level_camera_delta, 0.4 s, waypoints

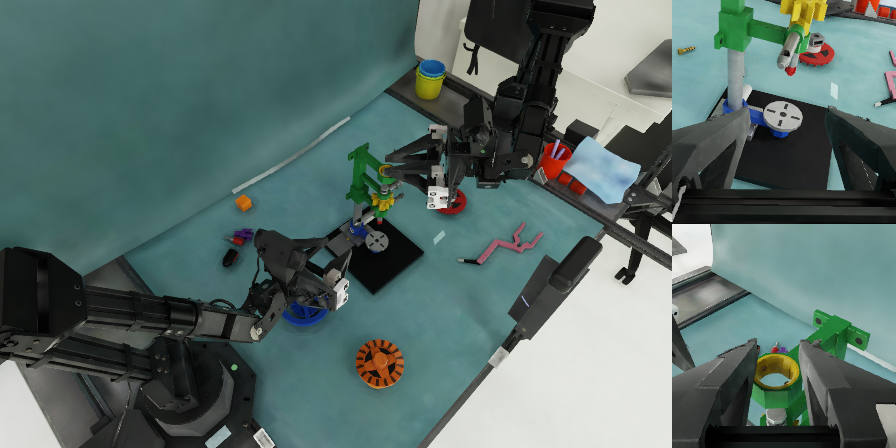R 94 549 537, -98 12 13, 13 -3 99, 23. L -5 654 434, 60 21 77, 80 -13 -59, 45. Camera 824, 0 80 60, 100 0 0

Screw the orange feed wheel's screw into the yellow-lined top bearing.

R500500500498501499501 L531527514468511512499
